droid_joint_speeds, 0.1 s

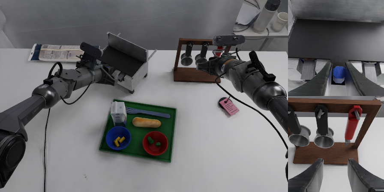R joints 23 107 -78 -19 24 23, 516 -260 174, 73 -2 -69, -3 -100 0, 31. L joints -13 118 -83 -74 15 82, 544 113 114, 71 -41 -57, -51 -86 -1, 14. Camera 39 -18 722, 54 0 -84, 0 -100 0

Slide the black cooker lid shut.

[-0.30, -0.83, 0.99, 0.24, -0.19, -0.34, 0.70, -0.24, -0.06, 0.08, 0.18, -0.39, -0.44, 1.00]
